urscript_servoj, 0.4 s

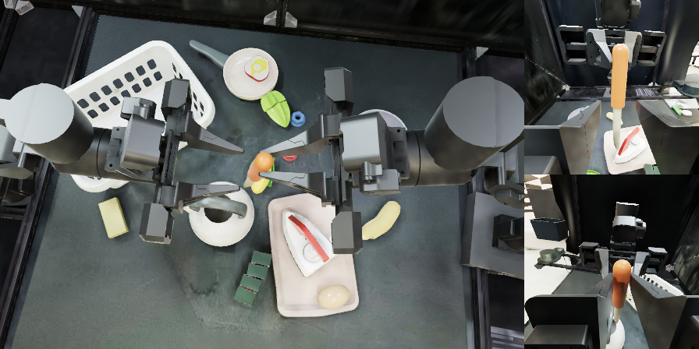R joints 5 81 61 9 -8 -6, -1 -10 339, -9 98 -18, 99 11 8, 16. L joints -8 75 51 18 0 2, 2 34 298, 0 -99 -11, -100 0 -4, 41. Camera -115 -6 712, 27 1 -96, 10 -100 2
servoj([0.0933, 1.4095, 1.0732, 0.1524, -0.1441, -0.1032]) # right
rq_move(207) # right
servoj([-0.1436, 1.3120, 0.8916, 0.3096, -0.0008, 0.0366]) # left
rq_move(133) # left

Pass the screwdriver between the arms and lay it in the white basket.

rq_move(255) # right
servoj([-0.1474, 1.3897, 0.9920, 0.2523, -0.0067, 0.0540]) # left
rq_move(132) # left
